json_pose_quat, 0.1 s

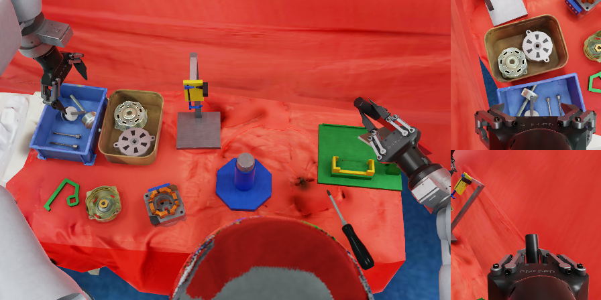R 533 -194 265, 83 55 -10, 48 -60 64, 24. L 575 445 126, -4 -17 -98, -97 22 0, 101. Camera -33 21 1107, 46 5 -89, 12 -99 0
{"right": {"position": [0.533, -0.194, 0.265], "rotation": [0.040, 0.593, 0.445, 0.669], "gripper": 0.024}, "left": {"position": [0.575, 0.445, 0.126], "rotation": [0.069, 0.620, -0.779, 0.056], "gripper": 0.101}}

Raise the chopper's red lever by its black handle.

{"right": {"position": [0.536, -0.231, 0.281], "rotation": [0.005, 0.596, 0.391, 0.701], "gripper": 0.021}, "left": {"rotation": [0.069, 0.620, -0.779, 0.057]}}
